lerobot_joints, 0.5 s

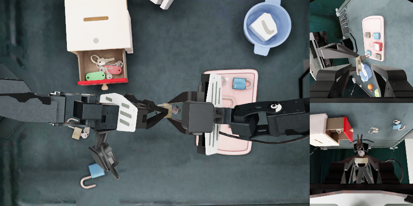R joints 6 -10 31 -33 18 39, -33 -17 197, 5 81 -59, -100 7 0, 29. L joints -4 -11 32 2 13 95, -32 13 198, -6 -83 -56, 17 54 -82, 38. Camera -2 16 869, -2 0 -100, -1 -100 0
{"right_j1.pos": 6.2, "right_j2.pos": -10.0, "right_j3.pos": 31.5, "right_j4.pos": -32.7, "right_j5.pos": 18.2, "right_j6.pos": 39.0, "right_grip.pos": 52, "left_j1.pos": -4.3, "left_j2.pos": -10.7, "left_j3.pos": 32.1, "left_j4.pos": 2.4, "left_j5.pos": 12.9, "left_j6.pos": 94.9, "left_grip.pos": 69}

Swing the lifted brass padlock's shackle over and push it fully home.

{"right_j1.pos": 6.2, "right_j2.pos": -10.0, "right_j3.pos": 31.5, "right_j4.pos": -32.7, "right_j5.pos": 18.4, "right_j6.pos": 39.1, "right_grip.pos": 0, "left_j1.pos": -4.2, "left_j2.pos": -13.0, "left_j3.pos": 32.5, "left_j4.pos": 2.0, "left_j5.pos": 14.6, "left_j6.pos": 94.7, "left_grip.pos": 69}
